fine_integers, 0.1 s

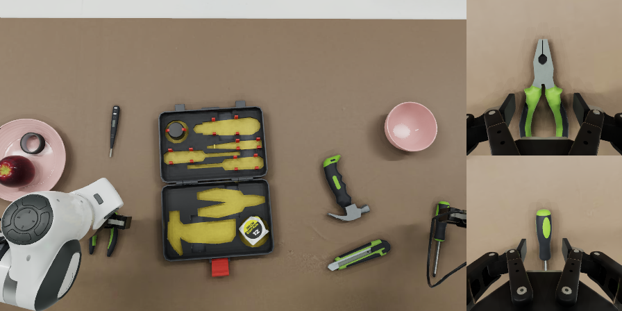R 420 -511 64, 1 0 -100, -25 -97 0, 54. L 431 284 15, 0 0 -100, -16 -99 0, 72. Camera 439 7 869, 16 -2 -99, -1 -100 2
41955,-51108,6357,-31159,3893,-101,5398,43142,28359,1479,-31310,2510,63,7204

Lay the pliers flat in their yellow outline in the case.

42183,-51144,6183,-31179,3906,-28,5365,43143,28359,1479,-31311,2517,59,3178
